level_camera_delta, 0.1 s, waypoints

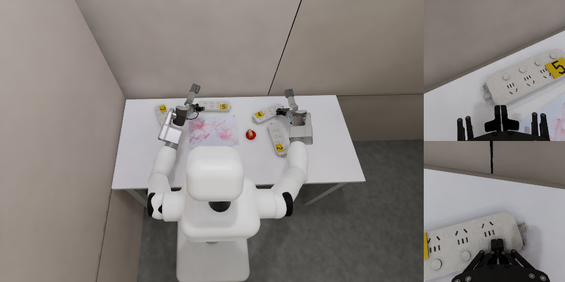R 430 1208 847, -17 70 69, 97 -1 25, 0. L -76 1152 836, 27 66 70, 93 2 -38, 0. Camera 1250, 1 89 46, 100 -1 0

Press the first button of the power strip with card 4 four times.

R498496500499500500500 L524504510500498498500
